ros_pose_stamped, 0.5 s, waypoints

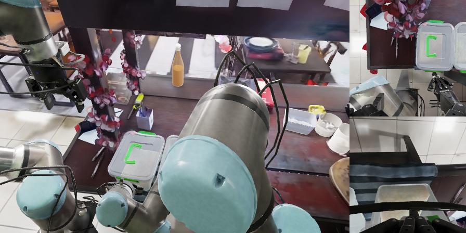R 161 164 122, 64 17 -75, -7 98 16, 0. L 186 303 465, -1 -1 -100, 0 -100 1, 87. Camera -252 -71 899, 72 10 -69, 13 -99 0
right_pose: {position: {x: 0.1612, y: 0.1643, z: 0.1223}, orientation: {x: -0.004, y: 0.936, z: 0.087, w: 0.342}}
right_gripper: {position: 0.0000}
left_pose: {position: {x: 0.1860, y: 0.3026, z: 0.4652}, orientation: {x: 1.000, y: -0.001, z: -0.003, w: 0.004}}
left_gripper: {position: 0.0874}

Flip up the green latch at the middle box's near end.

right_pose: {position: {x: 0.1231, y: 0.1462, z: 0.1111}, orientation: {x: -0.004, y: 0.935, z: 0.086, w: 0.343}}
right_gripper: {position: 0.0003}
left_pose: {position: {x: 0.1857, y: 0.3031, z: 0.4660}, orientation: {x: 1.000, y: 0.000, z: -0.003, w: 0.004}}
left_gripper: {position: 0.0873}
